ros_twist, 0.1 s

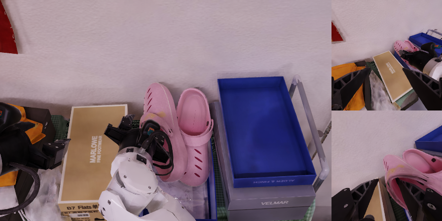R 700 102 150, 92 -4 -40, -22 -88 -42, 51. L 583 267 271, 71 -34 -62, -42 -91 1, 88. Camera 177 40 861, 62 0 -78, 1 -100 0

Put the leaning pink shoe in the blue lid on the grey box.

right_twist: {linear: {x: 0.056, y: -0.008, z: -0.010}, angular: {x: -0.05, y: -0.05, z: 0.01}}
right_gripper: {position: 0.046}
left_twist: {linear: {x: 0.000, y: 0.000, z: 0.000}, angular: {x: 0.00, y: 0.00, z: 0.00}}
left_gripper: {position: 0.088}
